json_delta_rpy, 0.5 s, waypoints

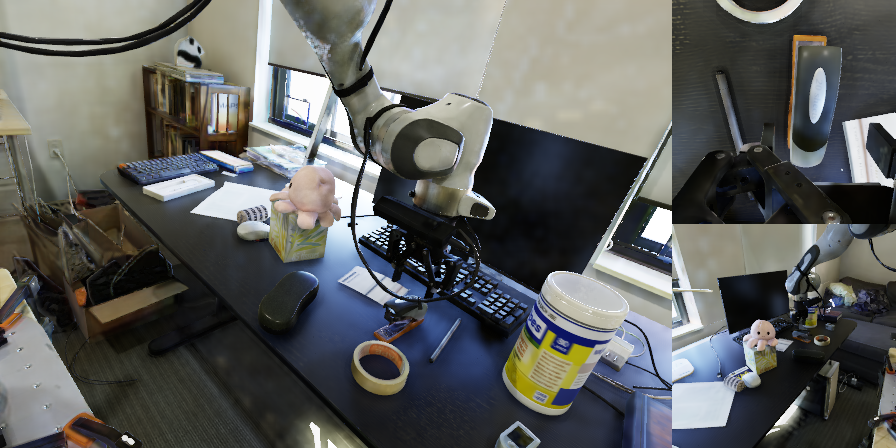R 617 -242 94, -2 1 -100, 11 99 0, 70. Camera 56 -452 466, 73 54 -42, 64 -75 16

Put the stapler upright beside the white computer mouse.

{"arm": {"position": {"x": 0.3, "y": -1.8, "z": -65.0}, "rotation": {"roll": -0.4, "pitch": -1.0, "yaw": 0.1}, "grip": 0.71}}
